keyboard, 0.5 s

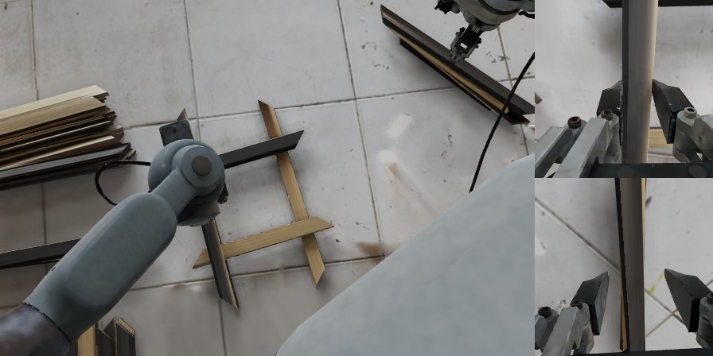R 345 1094 500, 0 100 0, 60 0 80, 48. L -111 1113 225, -3 100 8, 96 0 29, 23. Camera 1188, 0 97 24, 100 0 0

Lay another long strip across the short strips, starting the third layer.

R> a2 f17 s1 L> d1 f13 w1 x23
